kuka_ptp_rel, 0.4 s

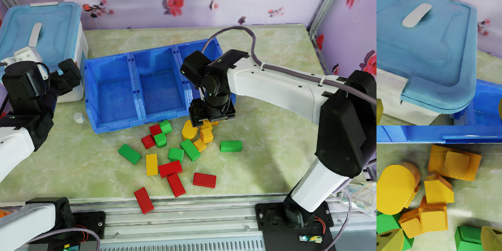R joints 41 98 75 -59 4 28, 261 -94 91, 14 3 -99, 22 -98 0, 59. L joints -2 63 34 9 -14 -19, 368 335 198, 92 22 -33, 30 -93 23, 93. Camera -106 -15 707, 50 -2 -87, -5 -100 0

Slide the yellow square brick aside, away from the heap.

R: PTP_REL {A1 0.03, A2 0.57, A3 -0.42, A4 0.44, A5 0.06, A6 0.04}
R: GRIP(57.8)
